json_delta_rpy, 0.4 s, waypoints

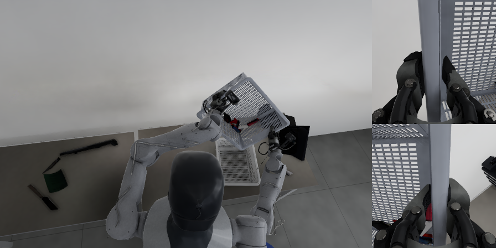R 620 -490 298, 99 -3 12, 7 -68 -73, 13. L 646 -142 548, 96 -28 -9, -27 -71 -65, 14. Camera -101 22 1428, 53 2 -85, 7 -100 2

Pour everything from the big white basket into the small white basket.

{"right": {"position": {"x": -48.0, "y": -5.3, "z": 8.2}, "rotation": {"roll": 1.2, "pitch": -10.8, "yaw": -6.0}, "grip": 0.00}, "left": {"position": {"x": -57.5, "y": -10.4, "z": 15.2}, "rotation": {"roll": 1.3, "pitch": -10.7, "yaw": -6.2}, "grip": 0.00}}
